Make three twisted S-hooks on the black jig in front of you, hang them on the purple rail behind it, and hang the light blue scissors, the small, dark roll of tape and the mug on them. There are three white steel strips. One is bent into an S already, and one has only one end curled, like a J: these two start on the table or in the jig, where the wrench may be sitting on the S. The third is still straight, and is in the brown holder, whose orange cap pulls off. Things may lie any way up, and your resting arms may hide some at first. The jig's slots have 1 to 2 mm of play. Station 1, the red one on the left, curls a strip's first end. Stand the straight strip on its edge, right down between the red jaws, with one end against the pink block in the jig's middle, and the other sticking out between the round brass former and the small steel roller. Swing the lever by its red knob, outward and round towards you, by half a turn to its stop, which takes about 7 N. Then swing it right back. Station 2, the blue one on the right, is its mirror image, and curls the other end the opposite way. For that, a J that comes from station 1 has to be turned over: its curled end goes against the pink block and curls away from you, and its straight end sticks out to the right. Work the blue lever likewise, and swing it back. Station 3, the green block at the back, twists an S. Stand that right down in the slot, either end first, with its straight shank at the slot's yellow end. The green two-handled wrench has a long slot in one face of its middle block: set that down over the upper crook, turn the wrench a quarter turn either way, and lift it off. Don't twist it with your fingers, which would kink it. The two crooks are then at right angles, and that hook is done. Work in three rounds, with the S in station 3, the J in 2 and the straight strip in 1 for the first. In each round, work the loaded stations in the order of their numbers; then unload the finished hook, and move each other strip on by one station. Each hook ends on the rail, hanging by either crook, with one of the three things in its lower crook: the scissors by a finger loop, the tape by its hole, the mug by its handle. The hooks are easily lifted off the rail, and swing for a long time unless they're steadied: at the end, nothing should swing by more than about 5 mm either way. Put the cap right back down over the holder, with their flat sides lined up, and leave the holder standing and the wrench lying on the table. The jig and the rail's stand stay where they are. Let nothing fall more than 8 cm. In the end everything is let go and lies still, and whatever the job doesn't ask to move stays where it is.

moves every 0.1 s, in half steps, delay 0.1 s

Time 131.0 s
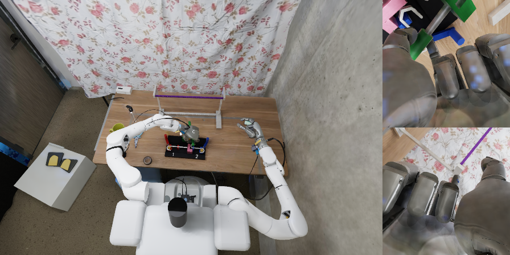C558 R577765422416528546447470421042e612747274 L504821419497597523598498521015e401742374

L517498511501466498490
L516498513500466500490
L514496514500464500490
L514496514501464498490
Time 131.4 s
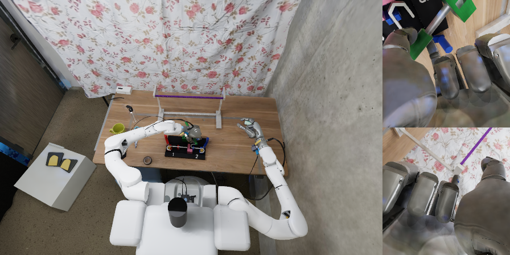C558 R577765422416528546447470421042e612747274 L507821421491597521589499545015e398746370

L513496516501466498490
L512498517501466498490
L513498518501464498490
L511498519500464500490
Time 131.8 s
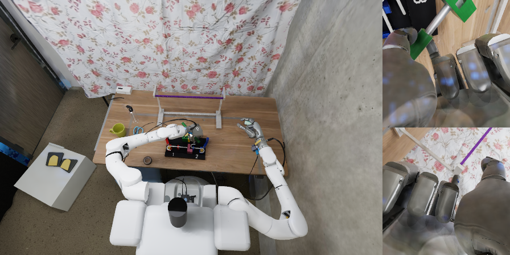C558 R577765422416528546447470421042e612747274 L510821424486597519575498566015e399751368

L511496519500466500490
L509496520501466498490
L508498522501464498490e534536496
L505498522500464500490
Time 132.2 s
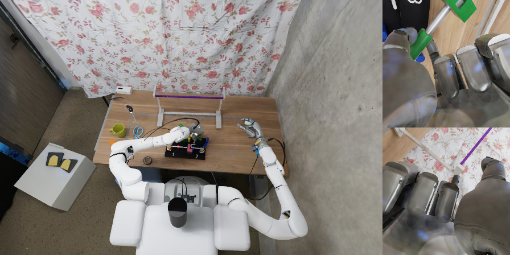C558 R577765422416528546447470421042e612747274 L512821428482597515557498582015e404757368

L505498522498464499490
L504498524500464497490
L502498522501466498490
L502498522500466500490
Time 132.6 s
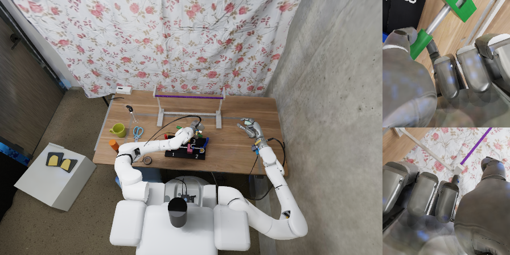C558 R577765422416528546447470421042e612747274 L512821432479597510534498594015e413762369

L501498524500464500490
L500498523500466500490
L498500519500472500490
L497500516500480500490
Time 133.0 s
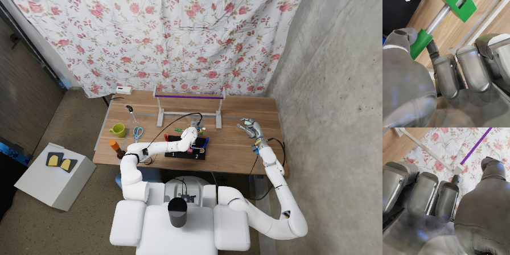C558 R577765422416528546447470421042e612747274 L512821436478597504510498599015e423765370

L499498514502482501490
L496498515502478501490
L498498509502494501490
L500498500500510500490
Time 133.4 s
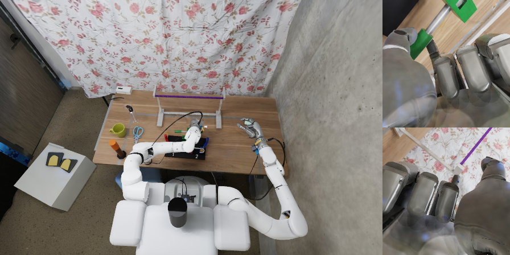C558 R577765422416528546447470421042e612747274 L512821438477597501498498600015e429765371

L497496500500510500490
L496496502
L497496503
L497498503
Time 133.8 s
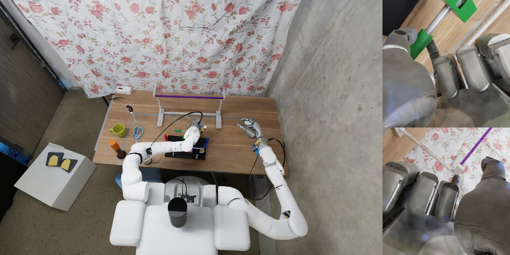C558 R577765422416528546447470421042e612747274 L512821437477597502502498600015e427764371

L497498503
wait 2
L499484502
L499470502
L497444503503504500490
L496428502503506500490
L474434497503520500490
